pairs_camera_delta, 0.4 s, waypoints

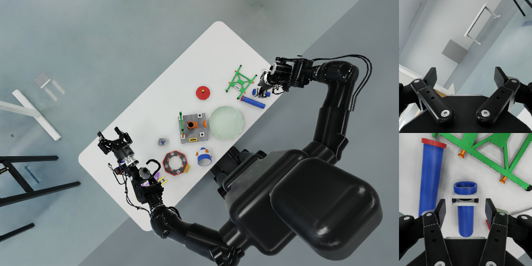R 334 -241 1140, -7 13 99, 15 -98 13, 57. L -418 -15 919, -60 -80 8, 45 -25 85, 88. Camera 1173, -1 -10 -99

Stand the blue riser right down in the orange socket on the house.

R: position x=-6 y=+6 z=+38 rotation rx=+0.5 ry=+0.1 rz=+0.4 grip=+1
